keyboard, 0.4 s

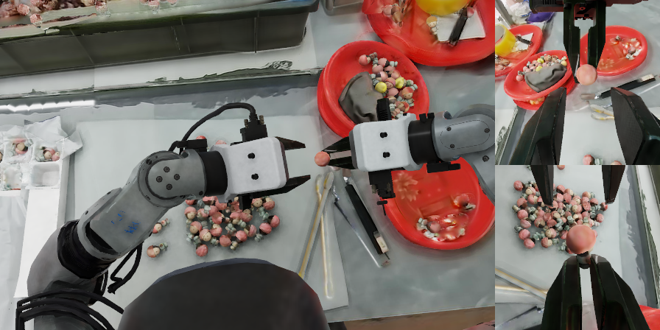R 107 512 171, -77 63 6, -12 -24 96, 7. L 63 488 154, 89 39 23, 14 25 -96, 32. Camera 675, 0 95 30, 100 0 0

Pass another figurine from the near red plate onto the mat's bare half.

R> x7 L> d9 f1 w2
